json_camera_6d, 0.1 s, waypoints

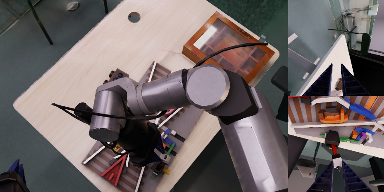R 49 176 901, 41 51 76, 35 -86 38, 22. L -365 200 894, -27 -54 80, -19 -78 -59, 20. Camera 1024, 0 -34 -94
{"right": {"position": [0.049, 0.176, 0.901], "rotation": [-0.845, -0.111, 0.523, 0.349, -0.855, 0.383], "gripper": 0.022}, "left": {"position": [-0.365, 0.200, 0.894], "rotation": [-0.944, 0.313, -0.103, -0.194, -0.781, -0.594], "gripper": 0.020}}

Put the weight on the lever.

{"right": {"position": [0.049, 0.177, 0.899], "rotation": [-0.897, -0.007, 0.442, 0.197, -0.902, 0.385], "gripper": 0.018}, "left": {"position": [-0.365, 0.200, 0.894], "rotation": [-0.943, 0.317, -0.099, -0.200, -0.781, -0.591], "gripper": 0.022}}
